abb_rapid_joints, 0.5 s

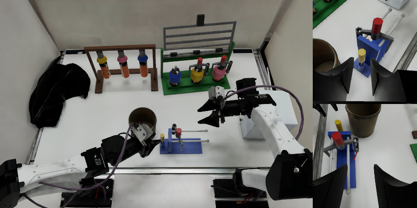R joints 4 72 54 -49 -69 -69, 232 -143 199, 8 94 -32, 100 -7 6, 46. L joints -65 48 16 21 -10 -3, 157 31 162, 57 -80 -18, -81 -58 2, 32. Camera -178 14 954, 52 1 -85, 0 -100 -2
T_ROB_R: MoveAbsJ [3.7,72.0,54.1,-49.4,-69.5,-69.2], vmax, fine, tool0;
T_ROB_R: g_MoveTo 46.2;
T_ROB_L: MoveAbsJ [-65.5,48.1,16.3,21.1,-10.3,-3.2], vmax, fine, tool0;
T_ROB_L: g_MoveTo 31.7;

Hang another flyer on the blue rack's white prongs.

T_ROB_R: MoveAbsJ [3.4,62.4,44.3,-13.4,-49.0,-30.4], vmax, fine, tool0;
T_ROB_R: g_MoveTo 45.6;
T_ROB_L: MoveAbsJ [-66.4,46.7,16.2,16.4,-12.1,-3.5], vmax, fine, tool0;
T_ROB_L: g_MoveTo 31.8;
